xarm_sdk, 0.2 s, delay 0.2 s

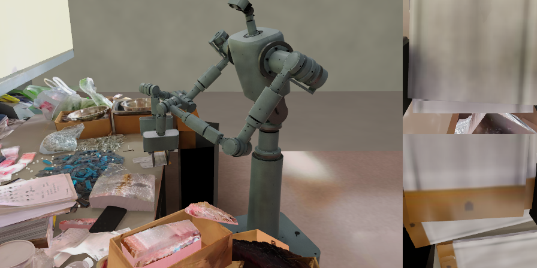R 510 -129 92, -1 0 -100, 99 -14 -1, 69. L 525 -4 85, -3 -33 -94, -100 8 0, 58. Base. Head -6 55. Camera 873 1602 821, -30 -89 -34, -95 32 0
right.set_servo_cartesian([509.6, -128.8, 92.4, -179.7, 0.0, 81.7])
right.set_gripper_position(669)
left.set_servo_cartesian([524.9, -3.8, 85.1, 180.0, -19.6, -94.8])
left.set_gripper_position(556)
base.move(0.0, 0.0, 0.0)
head.move(-5.9, 54.8)

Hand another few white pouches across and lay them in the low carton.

right.set_servo_cartesian([514.8, -133.3, 116.2, -179.8, -0.3, 76.8])
right.set_gripper_position(656)
left.set_servo_cartesian([521.0, 10.2, 88.4, 180.2, -20.1, -95.2])
left.set_gripper_position(434)
